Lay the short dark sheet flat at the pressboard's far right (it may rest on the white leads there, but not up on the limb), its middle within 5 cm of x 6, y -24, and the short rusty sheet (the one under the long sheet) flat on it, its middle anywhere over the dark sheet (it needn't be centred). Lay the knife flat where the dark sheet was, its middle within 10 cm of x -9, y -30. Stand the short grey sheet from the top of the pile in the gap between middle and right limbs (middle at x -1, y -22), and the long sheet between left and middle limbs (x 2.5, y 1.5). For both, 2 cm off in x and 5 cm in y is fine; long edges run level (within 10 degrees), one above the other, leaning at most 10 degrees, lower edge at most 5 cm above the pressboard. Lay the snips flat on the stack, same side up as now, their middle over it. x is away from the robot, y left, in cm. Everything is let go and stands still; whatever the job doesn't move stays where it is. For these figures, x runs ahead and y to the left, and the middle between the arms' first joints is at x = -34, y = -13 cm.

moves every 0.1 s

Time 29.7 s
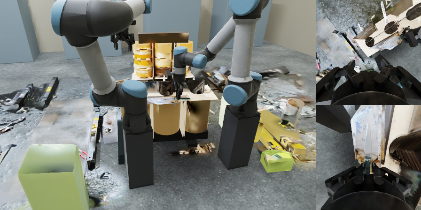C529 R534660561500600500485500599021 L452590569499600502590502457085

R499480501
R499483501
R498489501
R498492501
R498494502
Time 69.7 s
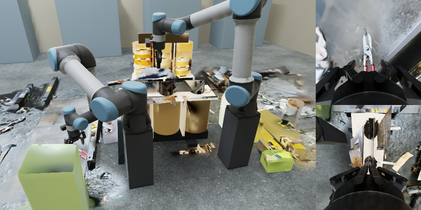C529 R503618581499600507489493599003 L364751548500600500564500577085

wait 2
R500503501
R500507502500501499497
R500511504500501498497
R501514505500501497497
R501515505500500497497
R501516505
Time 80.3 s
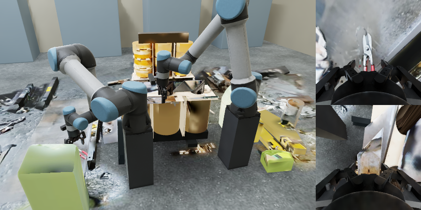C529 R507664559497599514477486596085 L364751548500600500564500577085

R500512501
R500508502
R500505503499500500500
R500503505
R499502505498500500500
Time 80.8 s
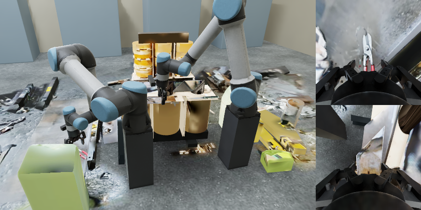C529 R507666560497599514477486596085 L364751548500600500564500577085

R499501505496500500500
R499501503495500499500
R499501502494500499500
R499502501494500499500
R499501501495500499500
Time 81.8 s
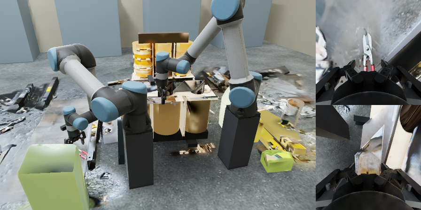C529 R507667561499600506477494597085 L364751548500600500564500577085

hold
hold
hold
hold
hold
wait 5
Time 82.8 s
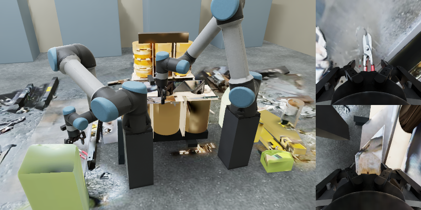C529 R507667561499600506477494597081 L364751548500600500564500577085

R501500499500500500489
R501500499500500500489
R501500499500500500489
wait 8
R501497499
R501495499
R501487499
R500480500
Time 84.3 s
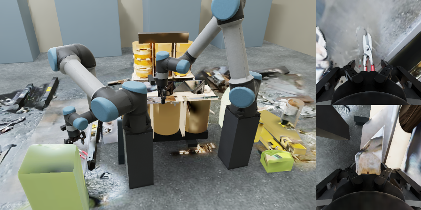C529 R507666561499600506477494597080 L364751548500600500564500577085

R503459504501502498490
R505439508502505496490
R507422512503507494490
R509411514504509492490
R507428512503507494490
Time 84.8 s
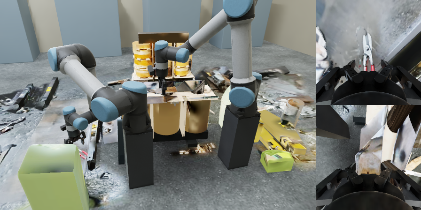C529 R509649563504600508481493598080 L364751548500600500564500577085

R508425512504507494490
R509422513504508493490
R507438510503506495490
R505454508502505496490
R503471504501503498490
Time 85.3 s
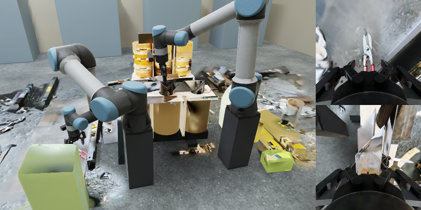C529 R511631566511599510487491599080 L364751548500600500564500577085

R501484503
R500490502
R500494502
R500495501
R500497501
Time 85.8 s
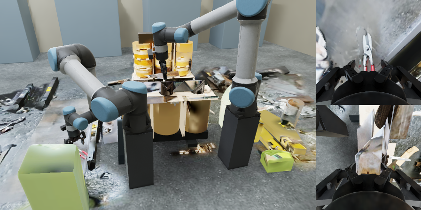C529 R511628566512599510488491599080 L364751548500600500564500577085

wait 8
R500502499
R500502499
hold
hold
hold
hold
hold
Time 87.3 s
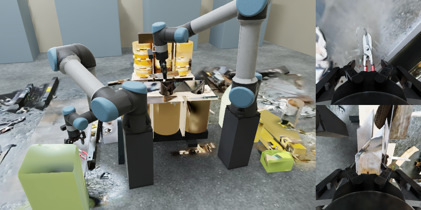C529 R511627566512599510488491599080 L364751548500600500564500577085

hold
R503502509
R512508531
R527517562
R547526594
R568533618
R560528597
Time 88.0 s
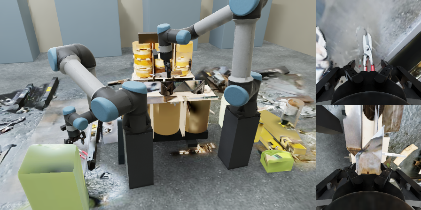C529 R520633586511599510488491599080 L364751548500600500564500577085

R573529600
R581529594
R566522572
R567521566
R555516549
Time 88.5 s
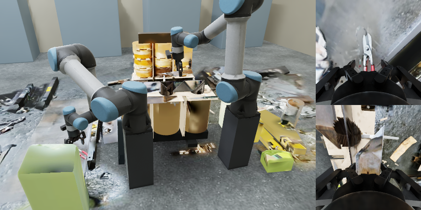C529 R540641611511599510488491599080 L364751548500600500564500577085

R540511534
R526507521
R514504512
R507502506
R503500503
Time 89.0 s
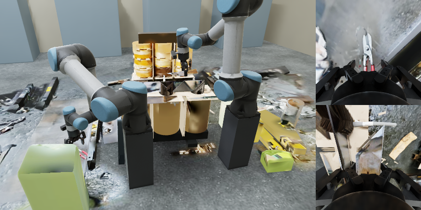C529 R549643619512599510488491599080 L364751548500600500564500577085

hold
R498499499
R497499498
R497499498
R498499498
R498499499
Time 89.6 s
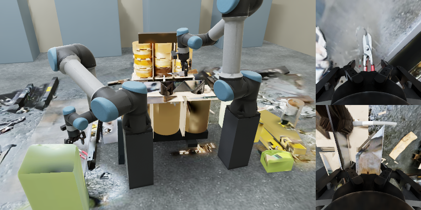C529 R549643618512599510488491599080 L364751548500600500564500577085

hold
hold
R500504501
R500509501
R500514501
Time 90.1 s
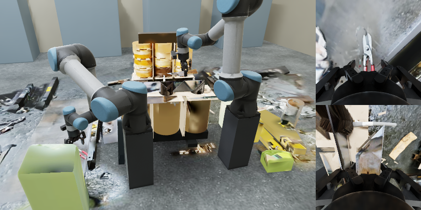C529 R548644618511599511488491599080 L364751548500600500564500577085

R501519500
R501521500
R501523499
R501523499
R501524499
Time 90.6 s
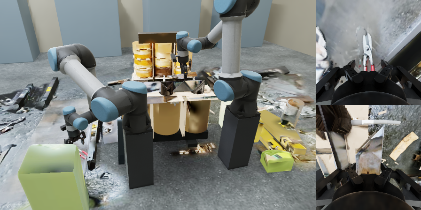C529 R548649619511599511488491599080 L364751548500600500564500577085

R502524499
R502524499
R502524499
R502524499
R502524499
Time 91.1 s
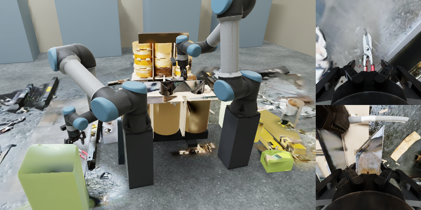C529 R548656619511599511488491599080 L364751548500600500564500577085

R502524499
R502521498
R502517498
R502514498
R502511499
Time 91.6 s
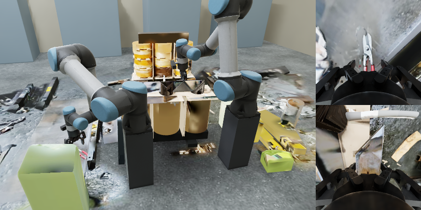C529 R548661619511599511488491599080 L364751548500600500564500577085

R502508499
R502507499
R502505499500500500514
R502504499500500500505
R502503499500500500505
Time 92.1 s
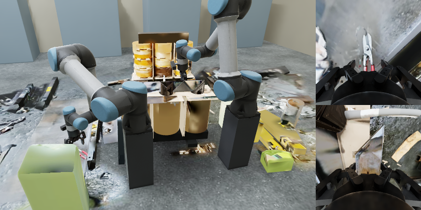C529 R548662619511599511488490599080 L364751548500600500564500577085

R502503499500500500505
R502499499500500500505
R501496500
R501489500
R500483501
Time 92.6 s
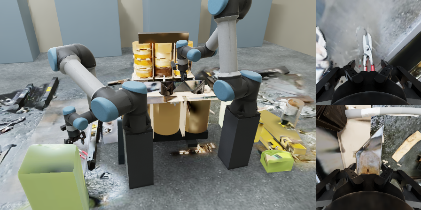C529 R549662618511599511488491599085 L364751548500600500564500577085

R500461502
R499442503
R499424503
R499413502
R500429502
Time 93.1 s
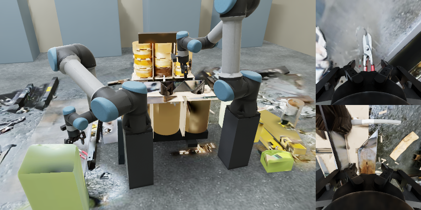C529 R548646619511599510488491599085 L364751548500600500564500577085

R500449501
R500469501
R500482501
R500489501
R500494501
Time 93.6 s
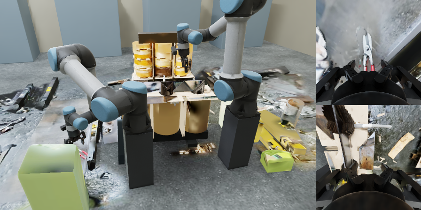C529 R549636619511599511488491599085 L364751548500600500564500577085

R500497501
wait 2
R500502500
R499503500
R500503500
R500503500
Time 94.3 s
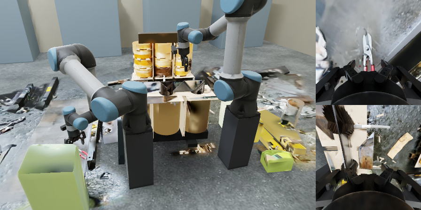C529 R548635619511599511488490599085 L364751548500600500564500577085

R500503499
R500502499
R500502499
hold
hold
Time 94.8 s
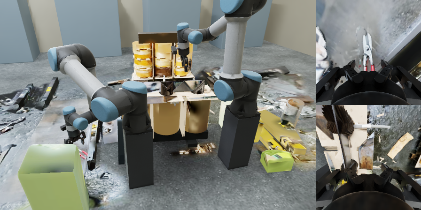C529 R548636619511599511488490599085 L364751548500600500564500577085

hold
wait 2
L501504498500499500473
L503509497500499500473
L503514497500499500473
L502517497
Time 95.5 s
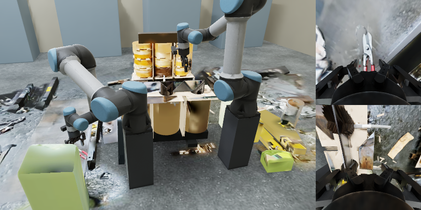C529 R548636619511599511488490599085 L365753547500600500563500577065

L501515498500499500486
L500512499
L500510499
L500507500
L500505500
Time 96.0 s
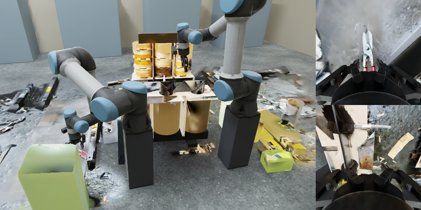C529 R548636619511599511488490599085 L365756547500600500563500578058

L499504500500500500494
L499502500500500500494
L499502500500500500486
L500501500500500500486
L500501499500500500491
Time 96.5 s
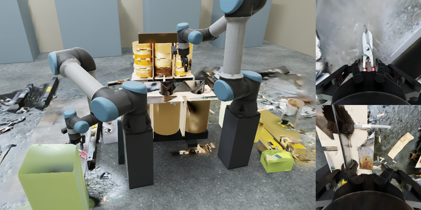C529 R548636619511599511488490599085 L365757547500600500563500578049

L500500499500500500492
hold
hold
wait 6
L500500500500500500492
L500500500500500500492
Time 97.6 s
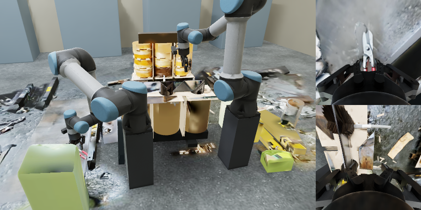C529 R548636619511599511488490599085 L365757547500600500563500578044

L500500500500500500492
hold
hold
L500499500
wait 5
L500499501500500500463
